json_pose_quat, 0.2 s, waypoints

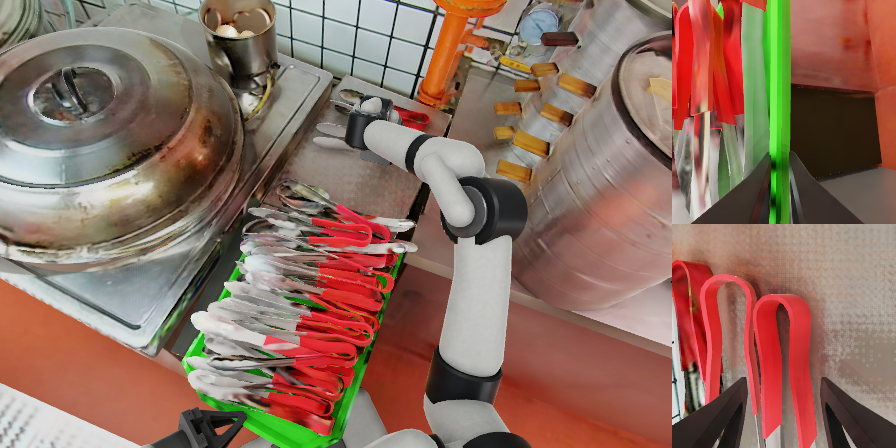R 611 -394 39, 29 -51 -81, -62 55 -57, 47. L 224 101 -9, 8 -89 -44, -30 40 -86, 10. Base. Camera 125 27 764, 42 -27 -87, -44 -90 7
{"right": {"position": [0.611, -0.394, 0.039], "rotation": [0.041, -0.364, 0.879, -0.305], "gripper": 0.047}, "left": {"position": [0.224, 0.101, -0.009], "rotation": [0.047, 0.152, -0.835, 0.526], "gripper": 0.010}, "base": [0.000, 0.000, 0.000]}

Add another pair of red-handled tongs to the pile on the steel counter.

{"right": {"position": [0.615, -0.394, 0.042], "rotation": [0.046, -0.364, 0.878, -0.307], "gripper": 0.050}, "left": {"rotation": [0.047, 0.151, -0.836, 0.526], "gripper": 0.000}}
